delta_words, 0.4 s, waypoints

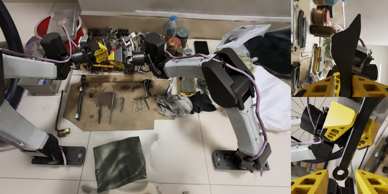R -143 430 393, -100 1 -4, 0 94 33, 31. L -183 433 445, 91 11 39, 8 -99 9, 20. Camera 617, -1 89 46, 100 1 0

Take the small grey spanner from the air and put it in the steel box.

R up 1 away 1 tipnear 2 tipright 1 open 1 L up 2 away 1 tipaway 2 close 20
